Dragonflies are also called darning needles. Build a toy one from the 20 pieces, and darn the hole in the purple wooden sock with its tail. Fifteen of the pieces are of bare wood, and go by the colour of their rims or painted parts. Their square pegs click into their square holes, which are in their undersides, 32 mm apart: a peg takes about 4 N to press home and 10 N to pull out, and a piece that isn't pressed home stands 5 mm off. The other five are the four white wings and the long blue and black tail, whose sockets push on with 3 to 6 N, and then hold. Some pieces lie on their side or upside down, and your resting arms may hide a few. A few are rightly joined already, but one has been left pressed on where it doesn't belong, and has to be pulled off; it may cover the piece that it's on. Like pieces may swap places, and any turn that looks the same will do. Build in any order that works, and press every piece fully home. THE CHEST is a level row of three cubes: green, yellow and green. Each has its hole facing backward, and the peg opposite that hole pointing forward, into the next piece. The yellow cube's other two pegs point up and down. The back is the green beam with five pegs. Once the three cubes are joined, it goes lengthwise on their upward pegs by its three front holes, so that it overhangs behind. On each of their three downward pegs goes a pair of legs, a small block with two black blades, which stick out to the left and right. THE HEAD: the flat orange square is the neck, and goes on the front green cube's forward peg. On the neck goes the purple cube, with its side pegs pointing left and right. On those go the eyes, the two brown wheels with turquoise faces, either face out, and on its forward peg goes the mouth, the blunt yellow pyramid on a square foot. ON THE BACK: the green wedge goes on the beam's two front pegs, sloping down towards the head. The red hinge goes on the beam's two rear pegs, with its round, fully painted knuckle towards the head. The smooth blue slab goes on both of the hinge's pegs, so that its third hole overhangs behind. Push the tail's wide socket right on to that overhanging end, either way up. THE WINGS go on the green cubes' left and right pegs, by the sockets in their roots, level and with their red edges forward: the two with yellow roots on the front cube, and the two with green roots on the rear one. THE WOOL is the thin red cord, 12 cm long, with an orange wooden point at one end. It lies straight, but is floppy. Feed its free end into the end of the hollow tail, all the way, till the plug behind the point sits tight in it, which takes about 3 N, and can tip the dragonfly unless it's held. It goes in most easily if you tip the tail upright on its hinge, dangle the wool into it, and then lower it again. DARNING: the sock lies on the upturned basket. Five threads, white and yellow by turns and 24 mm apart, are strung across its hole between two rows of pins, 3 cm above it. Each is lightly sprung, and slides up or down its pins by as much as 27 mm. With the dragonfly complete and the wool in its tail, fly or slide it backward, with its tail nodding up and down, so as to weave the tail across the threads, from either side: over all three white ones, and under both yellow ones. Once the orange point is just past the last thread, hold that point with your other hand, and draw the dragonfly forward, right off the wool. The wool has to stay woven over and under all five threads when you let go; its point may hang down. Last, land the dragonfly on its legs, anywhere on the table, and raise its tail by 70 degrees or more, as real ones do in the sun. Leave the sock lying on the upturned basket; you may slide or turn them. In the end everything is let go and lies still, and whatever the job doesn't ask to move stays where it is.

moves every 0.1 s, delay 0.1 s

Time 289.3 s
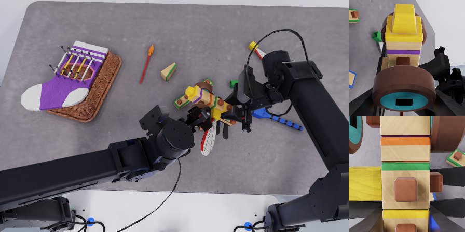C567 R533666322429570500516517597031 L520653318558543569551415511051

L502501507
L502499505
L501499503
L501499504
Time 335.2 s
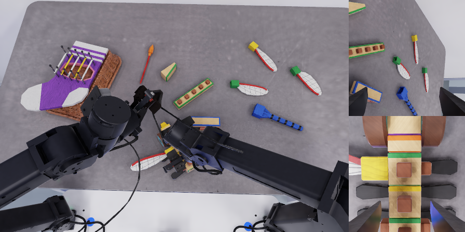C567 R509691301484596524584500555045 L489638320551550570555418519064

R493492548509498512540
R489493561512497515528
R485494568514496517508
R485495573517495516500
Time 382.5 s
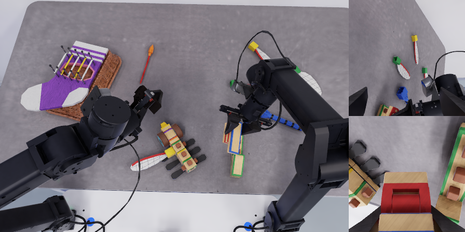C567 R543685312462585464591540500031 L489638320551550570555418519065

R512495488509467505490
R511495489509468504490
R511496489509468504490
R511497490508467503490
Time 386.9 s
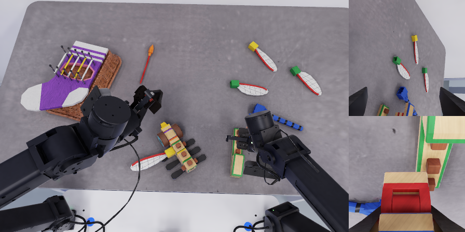C567 R557691316505589546401500511031 L489638320551550570555418519065

R484508511503501500490
R492507507
R497506504
R500503501
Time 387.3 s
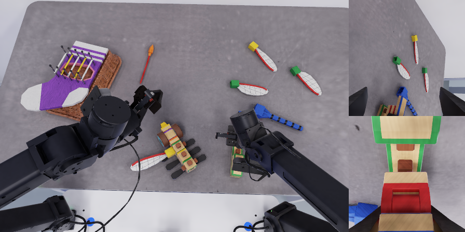C567 R554694318505588548401500511031 L489638320551550570555418519065

hold
hold
hold
R502501500501502499490
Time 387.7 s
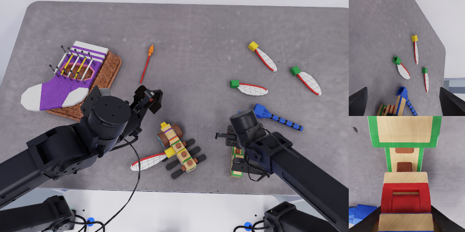C567 R554694318505588548401500511031 L489638320551550570555418519065

R502503500502503499490
R502502499
hold
hold
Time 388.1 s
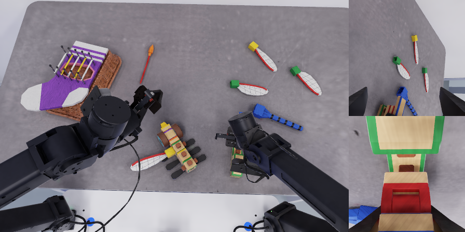C567 R554695318507587549401500514031 L489638320551550570555418519065

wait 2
R500500500501500500490
R499500501502499500490
R499502501
R499503501
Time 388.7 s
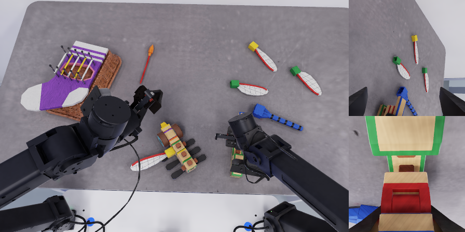C567 R554695318507586551401500514031 L489638320551550570555418519065

R500503500
R500503500
R500505499499500499490
R501507498
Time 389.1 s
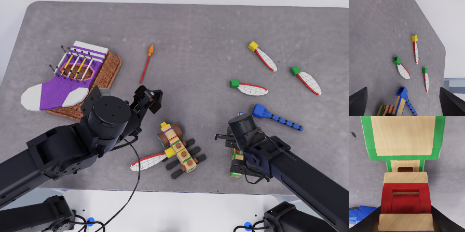C567 R554696318507586551401500513031 L489638320551550570555418519065

R501506498
R500505498
R500505498
R501506498
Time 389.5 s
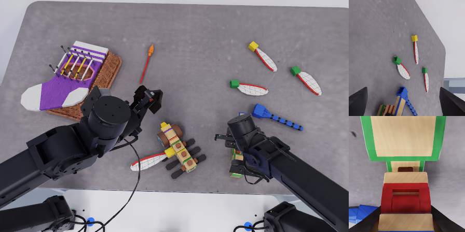C567 R554695318507585552401500513031 L489638320551550570555418519065

R501506498
R500506498
R501505498
R501505498
R501503499
R501501499
R501497499
R502494499
R501494500
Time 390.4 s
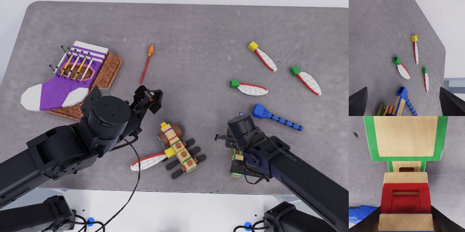C567 R555695318508586551401501514031 L489638320551550570555418519065

R500497500
hold
hold
hold
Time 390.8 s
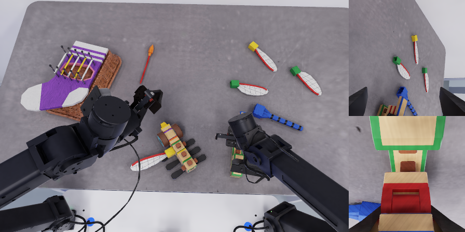C567 R555694318508586551401501514031 L489638320551550570555418519065

hold
hold
R499502499
R499503499500499501490
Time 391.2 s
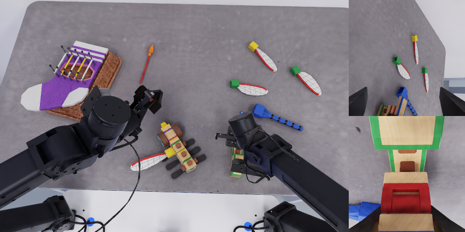C567 R554694317508586550401501514031 L489638320551550570555418519065

R499503500
hold
hold
hold
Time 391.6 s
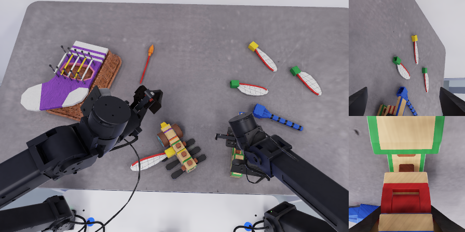C567 R554694317507586550401500513031 L489638320551550570555418519065

hold
R500502500
R500504500
R500505500
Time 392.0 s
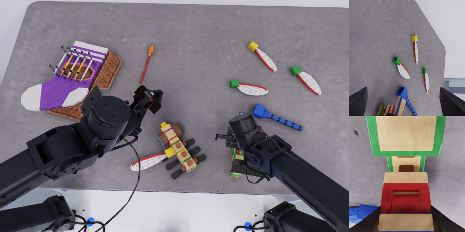C567 R554696317506586550401500513031 L489638320551550570555418519065

R499504500
R500504499500499500490
R501505498
R500503498
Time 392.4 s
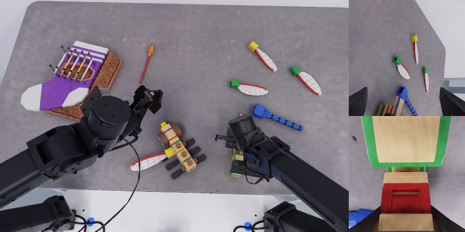C567 R554697317506586551401500512031 L489638320551550570555418519065

hold
R500502499
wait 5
R501505497498500499490
R501508495497499498490
R501508494497499498490
R502510491495499499490
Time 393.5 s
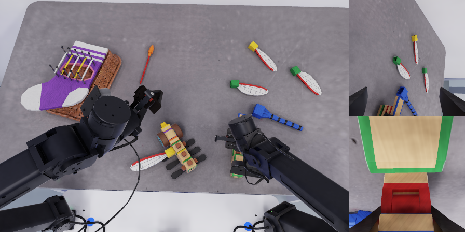C567 R554697317507586551401500512031 L489638320551550570555418519065

R503512488493499499490
R502511488493499499490
R503513485492499498490
R504514482491499498490
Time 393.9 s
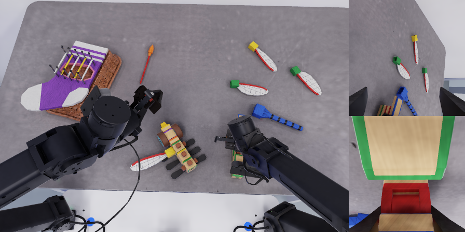C567 R554698317507586550401501512031 L489638320551550570555418519065

R504514482491499498490
R505517479489499498490
R505519476488499498490
R505519475487499498490
R506521473486498497490
R507523470484498497490
R507524469484498497490
R508526466483498497490
R508528463481498497490
R508528462481498497490
R509530459479498496490
R510532456478498496490
R510532455477497496490
R500500500500500500490
hold
R502504496
R502505496
R503508493496499499490
R504510490495499498490
R504511490495499498490
R504513488494499498490
R505515485492499497490
R505515484492499497490
R505517482491498497490
R506520479489498497490
R506520478489498497490
R507522475487498497490
R508525472485498496490
R508525471485498496490
R509527468484498496490
R509530465482497496490
R509530464482497496490
R500500500500500500490
hold
R502504496
R502505496
R502505496498500499515
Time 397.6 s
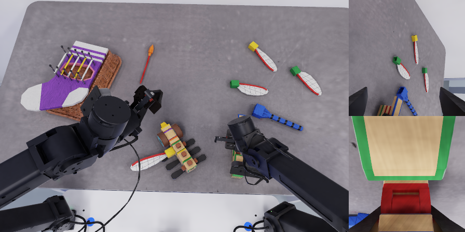C567 R554699317507586550401501512033 L489638320551550570555418519065

R502504496498500499515
R502503496498500499511
R500499499
hold
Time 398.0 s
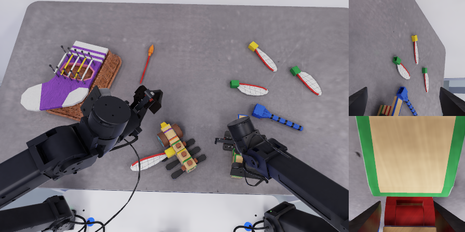C567 R555700316508587549401502512045 L489638320551550570555418519065

hold
hold
R500493496
R499486492
R498479488
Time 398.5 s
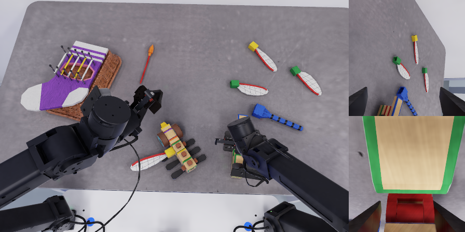C567 R554696314507587549401502510045 L489638320551550570555418519065

R499476485
R501474483
R502475482
R502478485
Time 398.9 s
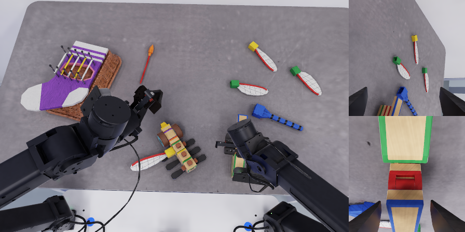C567 R553688309506587549401501510045 L489638320551550570555418519065

R502481487
R502490492
R502496497
R502499500
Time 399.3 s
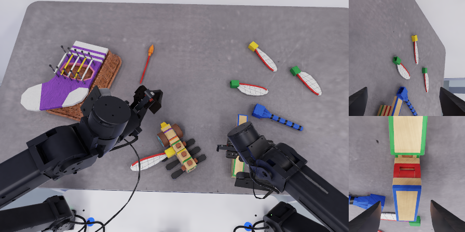C567 R553683306507587548401502511045 L489638320551550570555418519065

R501498500
R501498500
R501498501
R501498501
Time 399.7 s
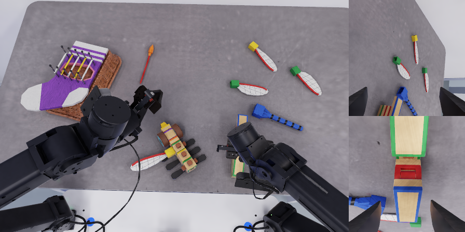C567 R553683306507587548401502511045 L489638320551550570555418519065

R501498501
R501498501
R501498501
R501498501
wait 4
L494504499500502504500
L487508499499504507500
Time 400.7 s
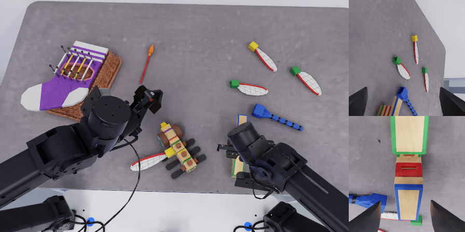C567 R553683306508587548401502511045 L489639320551551569556419518065

L477515497498509514500
L470520495498513519500
L462525493498516524500
L457528492497518527500
